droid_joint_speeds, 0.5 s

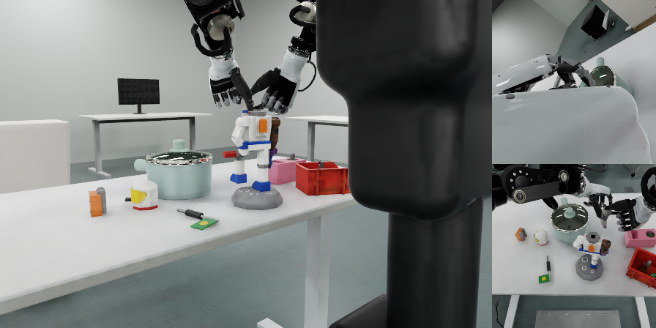R joints 110 -30 -21 87 47 -39 -34, 481 -88 233, 70 67 -24, 26 -55 -79, 26, tips -67 133 179, -67 174 195, -65 125 142, -84 131 131, -103 137 119. L joints -100 5 10 -54 39 -17 15, 479 -90 217, -31 -60 -74, 91 -41 -5, 37, tips 38 110 195, 41 179 210, 45 124 155, 66 127 146, 87 134 139. Camera -271 556 254, 75 -64 -18, -65 -76 0

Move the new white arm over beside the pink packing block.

[0.14, 0.05, -0.23, 0.02, 0.19, 0.11, 0.14, 1.00, 0.000, 0.000, 0.000, 0.000, 0.000, 0.000, 0.000, 0.000, 0.000, 0.000, 0.000, 0.000, 0.000, 0.000, 0.000, 0.01, 0.10, 0.02, 0.02, 0.04, -0.06, -0.11, 0.54, 0.000, 0.000, 0.000, 0.000, 0.000, 0.000, 0.000, 0.000, 0.000, 0.000, 0.000, 0.000, 0.000, 0.000, 0.000]
